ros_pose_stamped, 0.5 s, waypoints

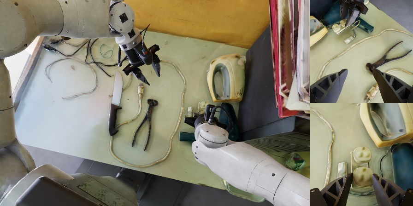R 392 -173 64, 54 10 -84, 22 -98 2, 33. L 424 60 158, -24 -54 -81, -91 41 0, 45. Camera 174 -69 842, 24 11 -97, 42 -91 0
right_pose: {position: {x: 0.3917, y: -0.1734, z: 0.0638}, orientation: {x: -0.953, y: -0.108, z: -0.283, w: 0.020}}
right_gripper: {position: 0.0327}
left_pose: {position: {x: 0.4241, y: 0.0603, z: 0.1582}, orientation: {x: 0.516, y: -0.798, z: 0.169, w: 0.260}}
left_gripper: {position: 0.0454}

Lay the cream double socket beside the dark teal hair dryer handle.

right_pose: {position: {x: 0.3897, y: -0.1737, z: 0.0316}, orientation: {x: -0.954, y: -0.110, z: -0.280, w: 0.019}}
right_gripper: {position: 0.0000}
left_pose: {position: {x: 0.4241, y: 0.0603, z: 0.1582}, orientation: {x: 0.516, y: -0.798, z: 0.170, w: 0.260}}
left_gripper: {position: 0.0459}
